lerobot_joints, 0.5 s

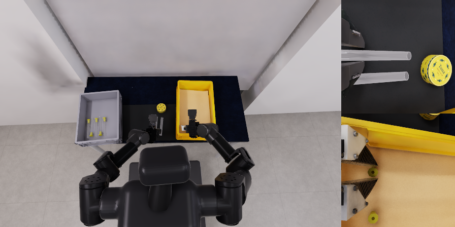R joints -26 -31 46 -82 -84 45 -48, 487 -179 37, 37 1 -93, 3 -100 0, 28. L joints -26 14 -54 -67 65 31 42, 480 70 15, 50 -2 -87, -6 -100 0, 25. Camera 21 -29 1385, 39 -1 -92, -1 -100 1
{"right_j1.pos": -25.5, "right_j2.pos": -31.1, "right_j3.pos": 45.7, "right_j4.pos": -82.3, "right_j5.pos": -83.8, "right_j6.pos": 44.8, "right_j7.pos": -48.1, "right_grip.pos": 34, "left_j1.pos": -26.5, "left_j2.pos": 14.2, "left_j3.pos": -54.1, "left_j4.pos": -66.8, "left_j5.pos": 65.0, "left_j6.pos": 30.7, "left_j7.pos": 42.0, "left_grip.pos": 30}

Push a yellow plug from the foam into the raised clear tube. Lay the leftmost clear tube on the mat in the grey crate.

{"right_j1.pos": -25.5, "right_j2.pos": -31.1, "right_j3.pos": 45.7, "right_j4.pos": -82.3, "right_j5.pos": -83.8, "right_j6.pos": 44.8, "right_j7.pos": -48.1, "right_grip.pos": 10, "left_j1.pos": -26.4, "left_j2.pos": 14.0, "left_j3.pos": -54.0, "left_j4.pos": -66.7, "left_j5.pos": 65.2, "left_j6.pos": 30.5, "left_j7.pos": 42.4, "left_grip.pos": 8}
